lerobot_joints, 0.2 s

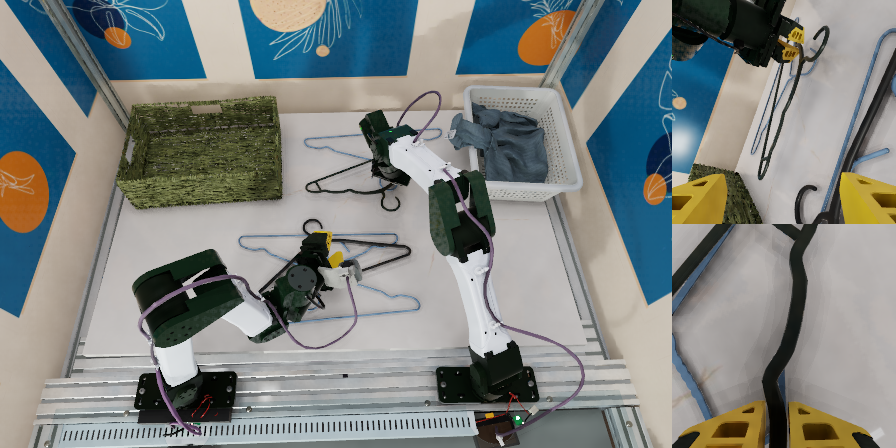R joints 22 139 117 -52 22 47, 514 -166 40, 36 -26 -90, -48 -88 6, 9. L joints -59 105 26 65 -30 54, 281 4 102, 86 -45 -21, -39 -34 -86, 54. Camera -167 -5 971, 50 0 -87, -2 -100 -1
{"right_j1.pos": 22.5, "right_j2.pos": 139.5, "right_j3.pos": 117.1, "right_j4.pos": -52.3, "right_j5.pos": 22.0, "right_j6.pos": 46.7, "right_grip.pos": 9, "left_j1.pos": -58.7, "left_j2.pos": 104.9, "left_j3.pos": 25.7, "left_j4.pos": 65.0, "left_j5.pos": -30.1, "left_j6.pos": 54.2, "left_grip.pos": 58}

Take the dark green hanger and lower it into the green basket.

{"right_j1.pos": 25.0, "right_j2.pos": 129.7, "right_j3.pos": 111.4, "right_j4.pos": -54.6, "right_j5.pos": 18.7, "right_j6.pos": 41.0, "right_grip.pos": 0, "left_j1.pos": -60.6, "left_j2.pos": 106.5, "left_j3.pos": 27.6, "left_j4.pos": 66.5, "left_j5.pos": -31.6, "left_j6.pos": 59.4, "left_grip.pos": 58}
